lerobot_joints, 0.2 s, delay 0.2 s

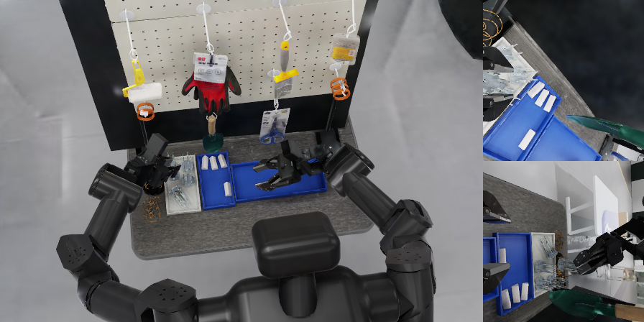R joints -38 -22 50 -59 -18 -3 59, 499 -17 146, 4 88 -47, 100 -5 0, 51. L joints -47 45 -63 -71 42 24 -29, 579 234 135, 46 -54 -71, -76 -65 0, 27. Camera -262 144 1761, 45 -6 -89, -14 -99 0
{"right_j1.pos": -37.6, "right_j2.pos": -22.1, "right_j3.pos": 49.9, "right_j4.pos": -58.7, "right_j5.pos": -18.4, "right_j6.pos": -2.7, "right_j7.pos": 58.6, "right_grip.pos": 48, "left_j1.pos": -47.2, "left_j2.pos": 45.4, "left_j3.pos": -62.5, "left_j4.pos": -70.9, "left_j5.pos": 42.1, "left_j6.pos": 24.0, "left_j7.pos": -29.0, "left_grip.pos": 25}

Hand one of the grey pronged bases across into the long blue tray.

{"right_j1.pos": -37.6, "right_j2.pos": -22.1, "right_j3.pos": 49.9, "right_j4.pos": -58.7, "right_j5.pos": -18.4, "right_j6.pos": -2.7, "right_j7.pos": 58.6, "right_grip.pos": 47, "left_j1.pos": -46.7, "left_j2.pos": 53.3, "left_j3.pos": -63.7, "left_j4.pos": -88.3, "left_j5.pos": 43.0, "left_j6.pos": 27.5, "left_j7.pos": -29.7, "left_grip.pos": 0}
